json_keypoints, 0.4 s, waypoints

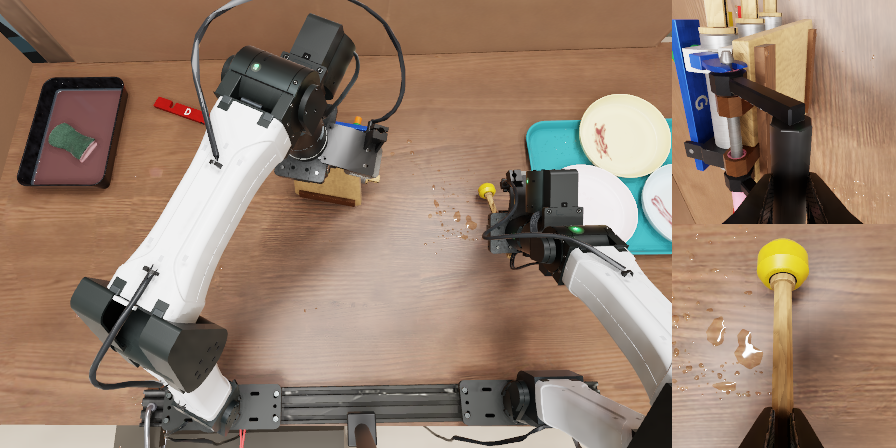R 298 -249 80, 42 0 -91, 1 -100 0, 9. L 358 78 248, 25 -6 -97, -94 21 -25, 16. Camera 63 38 795, 33 2 -95, -2 -100 -3
{"right": {"points": [247.4, -249.5, 188.6, 297.6, -234.9, 79.6, 297.9, -264.0, 79.7]}, "left": {"points": [328.4, 85.4, 364.1, 340.8, 81.6, 243.4, 375.2, 74.0, 252.7]}}

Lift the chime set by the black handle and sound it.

{"right": {"points": [247.3, -249.5, 188.6, 297.5, -239.5, 79.6, 297.7, -259.5, 79.7]}, "left": {"points": [278.5, 97.2, 345.6, 275.5, 97.0, 225.2, 295.1, 93.1, 226.4]}}
